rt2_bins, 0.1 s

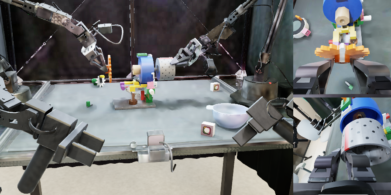R 43 -129 169, -45 82 -37, 72 9 -68, 3. L 58 135 153, 16 -58 -80, -99 -6 -16, 30. Camera -1022 106 369, 95 -11 -30, -12 -99 0

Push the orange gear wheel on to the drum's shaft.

0 128 129 128 128 128 128 255 128 128 128 128 128 128 255
